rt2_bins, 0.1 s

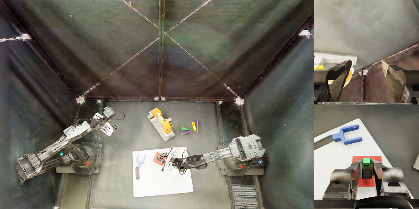R -6 -1 98, 26 59 -76, 91 -41 0, 16. L 182 285 173, 41 -41 -82, 71 70 0, 56. Camera -210 14 1247, 44 1 -90, 1 -100 0

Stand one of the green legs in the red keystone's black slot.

0 129 128 126 128 128 128 214 128 128 128 128 128 128 0
